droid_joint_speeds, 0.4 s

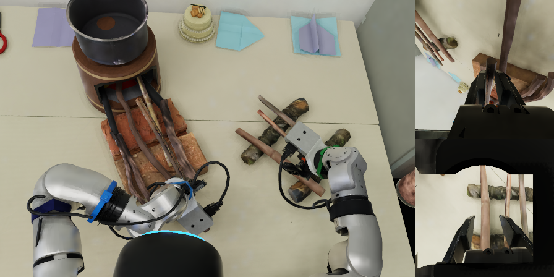R joints -59 -66 45 28 30 31 59, 364 -237 84, 40 41 -82, 80 -59 9, 48. L joints -89 35 -90 -36 27 64 -67, 272 -5 96, 50 -18 -85, -49 74 -45, 14. Camera 6 -10 847, 45 -4 -89, 6 -100 7

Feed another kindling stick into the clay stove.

[-0.03, 0.33, 0.07, 0.36, -0.12, -0.15, -0.06, 0.40, 0.20, 0.53, 0.24, 0.40, -0.24, -0.97, 0.42, 1.00]
